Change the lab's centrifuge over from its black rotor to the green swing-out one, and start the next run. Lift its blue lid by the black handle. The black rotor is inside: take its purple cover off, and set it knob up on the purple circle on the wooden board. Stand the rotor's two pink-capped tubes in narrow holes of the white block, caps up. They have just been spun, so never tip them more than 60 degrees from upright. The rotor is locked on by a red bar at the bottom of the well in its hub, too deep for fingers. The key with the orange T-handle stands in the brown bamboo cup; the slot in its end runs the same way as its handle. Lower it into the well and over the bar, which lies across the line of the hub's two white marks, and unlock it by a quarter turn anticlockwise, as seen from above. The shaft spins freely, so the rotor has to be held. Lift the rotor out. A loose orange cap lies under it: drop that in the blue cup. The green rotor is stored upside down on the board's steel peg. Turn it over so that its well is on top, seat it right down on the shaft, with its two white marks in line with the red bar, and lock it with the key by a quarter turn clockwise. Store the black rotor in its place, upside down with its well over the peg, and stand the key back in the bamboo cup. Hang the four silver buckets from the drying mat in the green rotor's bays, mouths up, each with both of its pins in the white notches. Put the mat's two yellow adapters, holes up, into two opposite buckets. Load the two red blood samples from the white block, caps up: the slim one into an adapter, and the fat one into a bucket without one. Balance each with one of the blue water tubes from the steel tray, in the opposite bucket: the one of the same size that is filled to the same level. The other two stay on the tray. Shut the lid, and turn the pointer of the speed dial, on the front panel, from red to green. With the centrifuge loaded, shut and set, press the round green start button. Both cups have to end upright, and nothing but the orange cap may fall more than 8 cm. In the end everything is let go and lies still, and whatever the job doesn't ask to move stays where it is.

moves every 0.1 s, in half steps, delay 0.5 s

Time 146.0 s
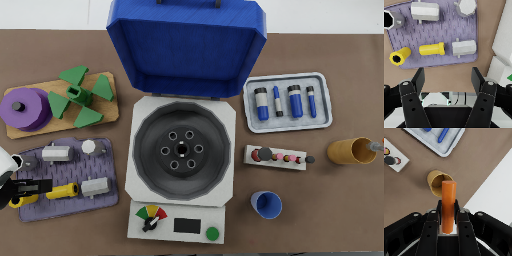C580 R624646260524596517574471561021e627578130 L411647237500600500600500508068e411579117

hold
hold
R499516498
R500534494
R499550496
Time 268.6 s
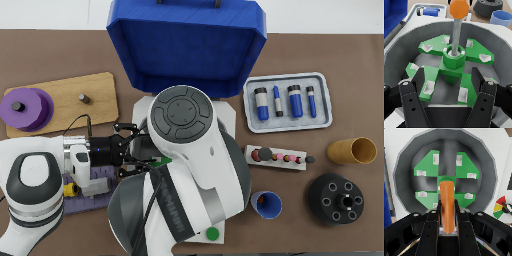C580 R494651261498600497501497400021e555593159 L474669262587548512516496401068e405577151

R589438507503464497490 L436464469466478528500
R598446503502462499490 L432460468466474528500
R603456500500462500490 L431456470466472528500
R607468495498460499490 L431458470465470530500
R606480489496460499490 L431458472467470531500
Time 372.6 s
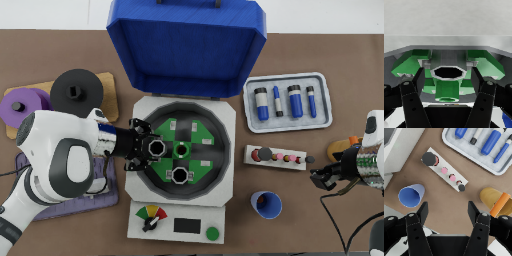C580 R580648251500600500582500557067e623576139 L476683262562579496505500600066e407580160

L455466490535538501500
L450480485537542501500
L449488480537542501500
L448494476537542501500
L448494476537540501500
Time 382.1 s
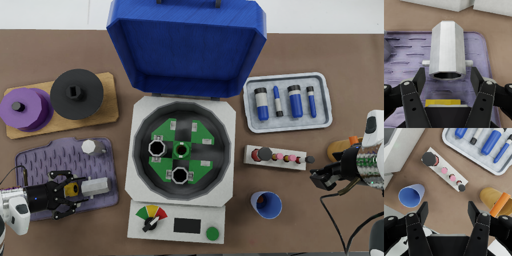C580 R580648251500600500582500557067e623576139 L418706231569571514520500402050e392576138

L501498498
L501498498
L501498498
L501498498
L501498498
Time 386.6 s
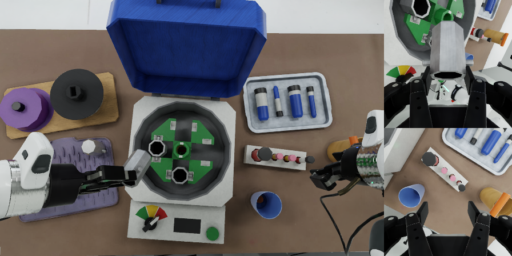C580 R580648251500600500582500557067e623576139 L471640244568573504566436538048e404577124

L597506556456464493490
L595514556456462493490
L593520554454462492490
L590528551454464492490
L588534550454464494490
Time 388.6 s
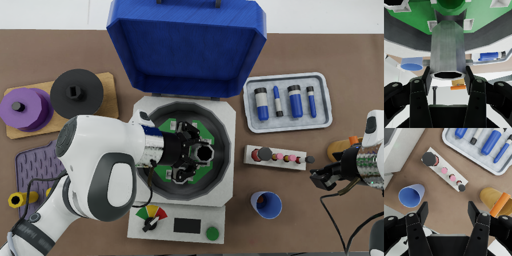C580 R580648251500600500582500557067e623576139 L511663258570572498508496600048e412580160

L519520515493496496490
L517514515493496496490
L517508515495496497490
L517506515495496497490
L517504515495496497490
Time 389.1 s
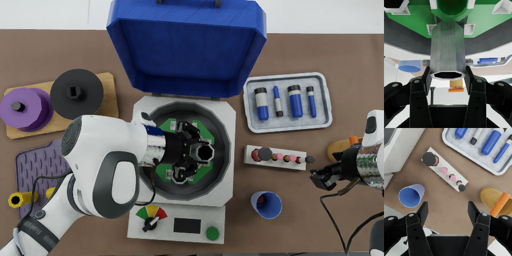C580 R580648251500600500582500557067e623576139 L511666259570572497506498600048e412581161

L517504513495498497490
L515504512495498497490
L513500514
L508500510
L504498507
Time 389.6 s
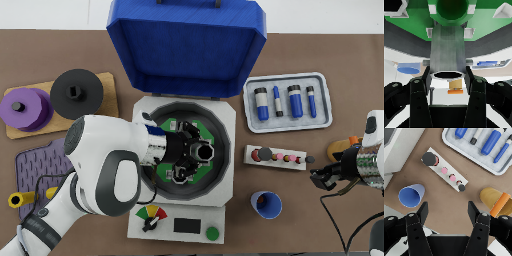C580 R580648251500600500582500557067e623576139 L511667259569572497506498600048e412581163

L499496502
L498496499
L497496497
L495498495
L495498495
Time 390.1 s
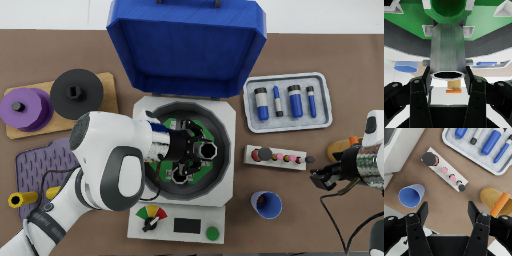C580 R580648251500600500582500557067e623576139 L514668261571571496505501600048e412582165

L495498495
L495498495
L495498495
L495498495
L497498495
L498498493
L498498493
L497498495
L497498495
L497498497
L497500497
L497502497
L497502497
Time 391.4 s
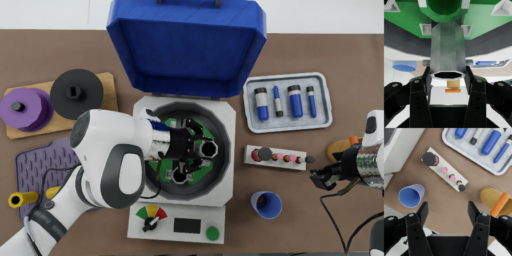C580 R580648251500600500582500557067e623576139 L514668261571571496505501600048e413582166

L497502497
L500508500
L502512501
L503516503
L503518503
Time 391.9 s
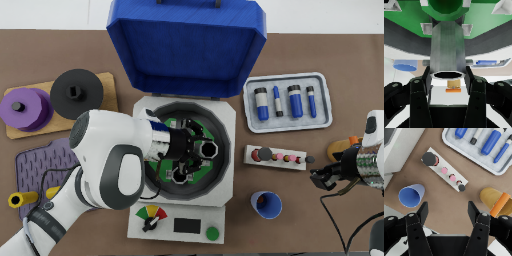C580 R580648251500600500582500557067e623576139 L513667261571571496505501600048e413582165

L505522505
L504522507
L506526510
L505528512
L507528514
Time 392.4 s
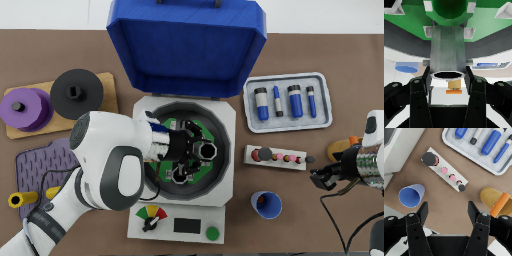C580 R580648251500600500582500557067e623576139 L513669260570571495505502600048e412582165

L509530515505500495490
L510530515505502495490
L510532517505502495490
L510532517
L511534520
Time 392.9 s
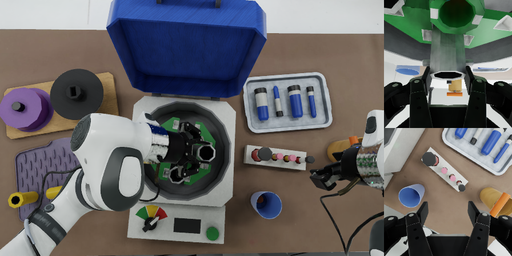C580 R580648251500600500582500557067e623576139 L512671259570571495504503600048e412582165

L511534520
L511538520
L511540520
L514538518
L514538518
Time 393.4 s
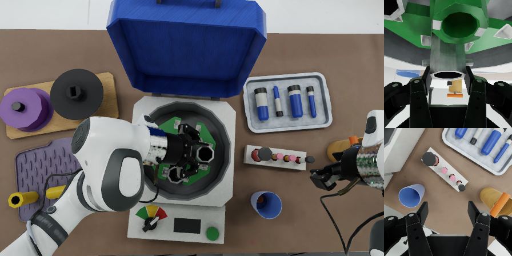C580 R580648251500600500582500557067e623576139 L512674258571571495504502600048e413582166

L516538519
L516536519
L516536519
L516536519
L516536519
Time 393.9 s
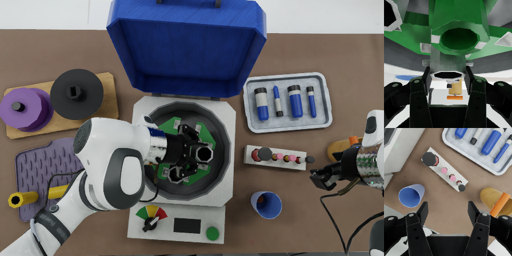C580 R580648251500600500582500557067e623576139 L511677258571571495504502600048e413583167

L516530519
L516524519
L516520517
L516520517
L515520514
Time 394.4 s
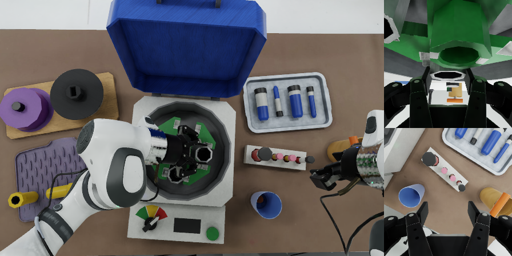C580 R580648251500600500582500557067e623576139 L511680258571571495504502600048e413583168

L515518512
L513516507
L507510506
L499500504
L496494501
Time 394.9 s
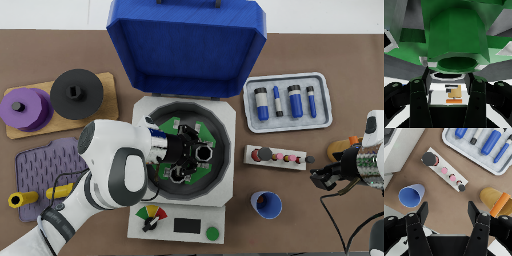C580 R580648251500600500582500557067e623576139 L512682260571570497505500600048e413584170

L494494498
L494494498
L494494498
L494494498
L494494498
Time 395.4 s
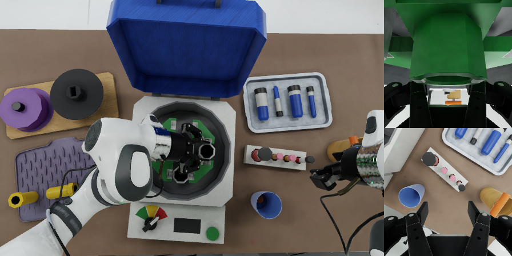C580 R580648251500600500582500557067e623576139 L514684261572570496505500600048e414585173

L497494497
L497494497
L497496495
L497496495
L497496495
L497496495
L498496493
L498498493
L497498495
L497498495
L497498495
L497498495
L497498497
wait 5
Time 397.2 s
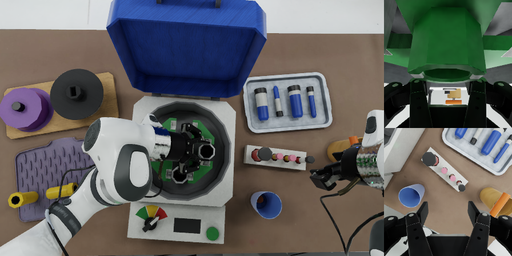C580 R580648251500600500582500557067e623576139 L514684261572570496505500600048e414585172

L498502501498500499518
L498502501498500499518
L499502502498500499518
L499502502500498500513
hold
hold
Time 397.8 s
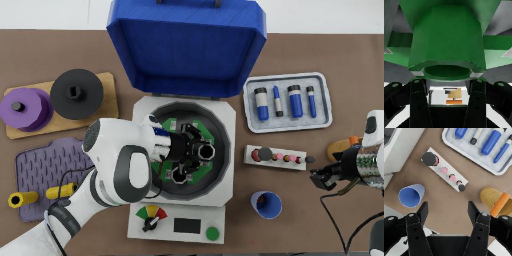C580 R580648251500600500582500557067e623576139 L513683260572570496505500600048e414585172

hold
hold
hold
hold
hold
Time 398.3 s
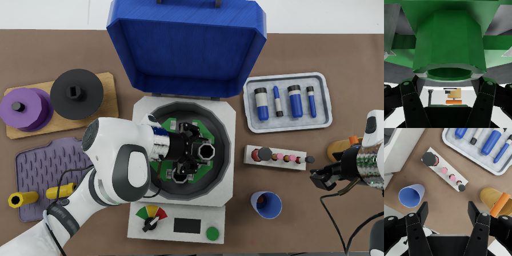C580 R580648251500600500582500557067e623576139 L513683260572570496505500600066e413585171

L498492501
L493484502
L479462503501500504500
L462444502502502507500
L437432502503504513500
L418428499504506518500
L405442498503506521506
L400456496502506523506
L398474494502506523505
L398486494504508524500
L396494493504508524500
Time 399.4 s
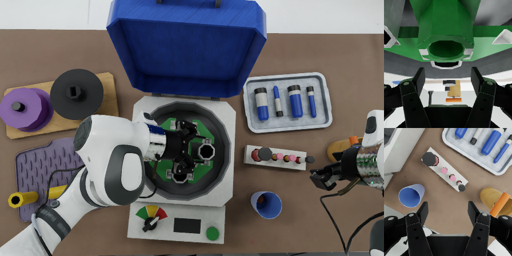C580 R580648251500600500582500557067e623576139 L507675262568573497506498600066e412583167

L396496493502508523500
L396498493502508523500
L398500494502508523500
L398502496502508523500
L398504494502508523500
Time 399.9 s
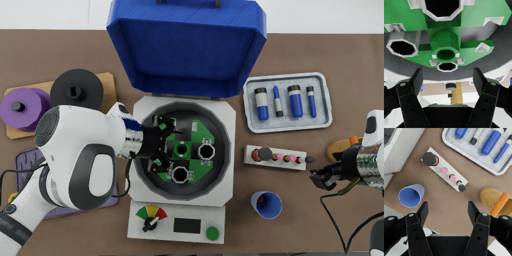C580 R580648251500600500582500557067e623576139 L490669262557582498511495599072e409579159

L398506494502510523500
L398508494502510523500
L398510494504512524500
L398512494504512524500
L398514494503514521500
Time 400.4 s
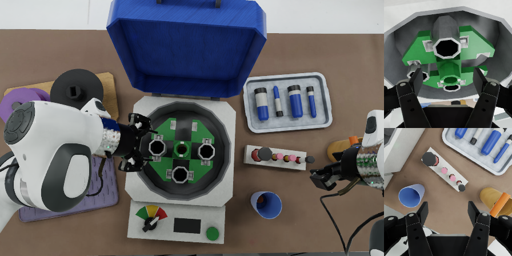C580 R580648251500600500582500557067e623576139 L472670263543590498516494599072e407578154

L398516494503514521500
L398518494502514523500
L398522494502514523500
L403526493500516523500
L405528493500516523500
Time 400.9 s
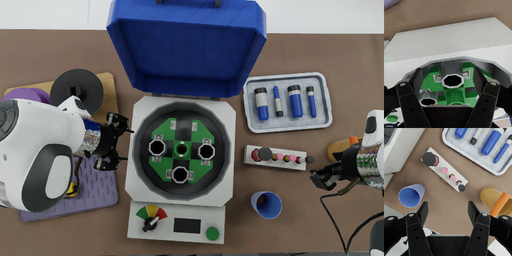C580 R580648251500600500582500557067e623576139 L452673263528596499521495598072e406577152

L431520494500512516500
L439522496500512515500
L447526498501512513500
L446528500503512513500
L460522504502510509500
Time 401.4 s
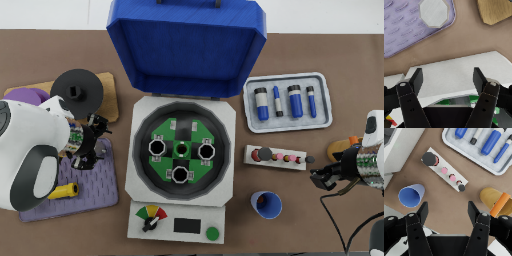C580 R580648251500600500582500557067e623576139 L436678263514599499527497596072e405577151

L465524505502508507500
L471522507502508507500
L473524509502508507500
L475524510503508505500
L477524510501508504500
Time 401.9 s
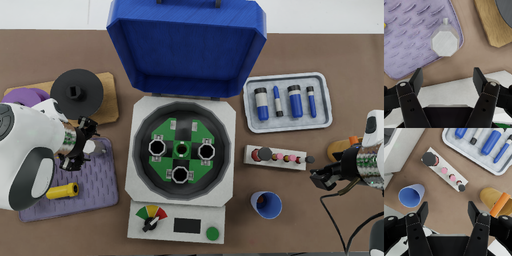C580 R580648251500600500582500557067e623576139 L428683262506600498530500595072e404577151

L479524511501508504500
L478524513501508504500
L480522513501508504500
L484518514499506502500
L488516515
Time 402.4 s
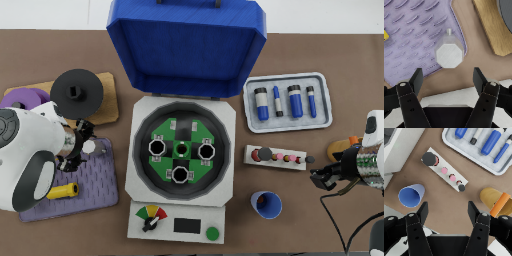C580 R580648251500600500582500557067e623576139 L424686261502600499532500595072e404577151

L490512516
L492512516
L492512516
L492512516
L492512516
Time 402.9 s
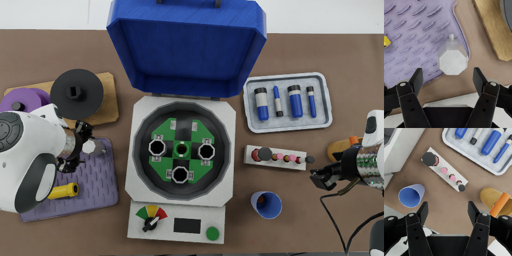C580 R580648251500600500582500557067e623576139 L423688261500600499532501595072e404577152

L496508514
L499504512
L504498509
L503496505
L502496501
L503496497
L502498494
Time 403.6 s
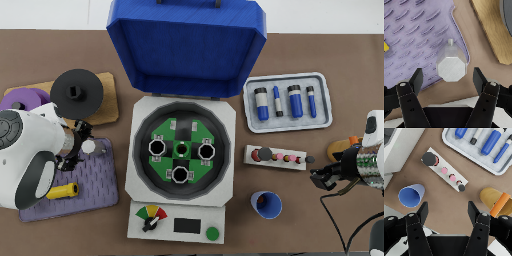C580 R580648251500600500582500557067e623576139 L421690263500600499534501594072e404578153

L502498494
L502498494
L502498494
L502498494
L502498494
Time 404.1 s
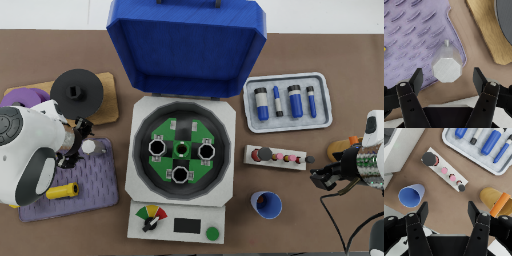C580 R580648251500600500582500557067e623576139 L421689264500600499535500594072e404578155

L502498494
L501498496
L499498496
L499498498
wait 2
L499508498
L499520498
L499520498
L499528498
L499532502
L500534506
L502536509
L501538511
L501538511
